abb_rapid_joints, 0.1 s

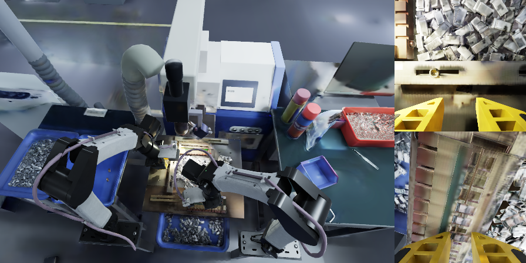R joints 58 94 52 -50 1 -48, 135 -68 71, -1 -3 -100, 96 27 -2, 17. L joints -19 97 54 -37 22 68, 276 123 81, 4 -40 -91, -100 -2 -3, 27. Camera -85 -30 872, 55 3 -84, 7 -100 1
T_ROB_R: MoveAbsJ [57.6,93.8,51.9,-50.4,0.9,-47.7], vmax, fine, tool0;
T_ROB_R: g_MoveTo 17.0;
T_ROB_L: MoveAbsJ [-19.1,96.7,53.9,-37.5,22.2,68.4], vmax, fine, tool0;
T_ROB_L: g_MoveTo 26.9;

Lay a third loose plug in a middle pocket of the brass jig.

T_ROB_R: MoveAbsJ [58.5,92.9,51.7,-50.0,0.5,-47.7], vmax, fine, tool0;
T_ROB_R: g_MoveTo 11.3;
T_ROB_L: MoveAbsJ [-19.4,97.4,54.0,-37.2,22.4,68.2], vmax, fine, tool0;
T_ROB_L: g_MoveTo 26.5;
